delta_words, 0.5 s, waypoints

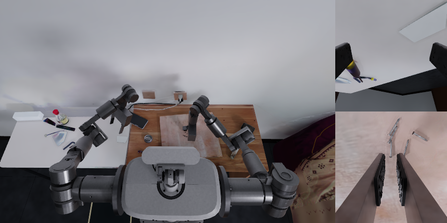R 128 1199 534, 0 100 0, 8 0 100, 12. L -364 1173 582, -36 87 -35, 70 0 -72, 93. Camera 1251, -2 86 51, 100 2 0

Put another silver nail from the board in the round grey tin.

R down 22 ccw 4 close 2 L left 4 down 1 near 1 tipaway 0 open 1
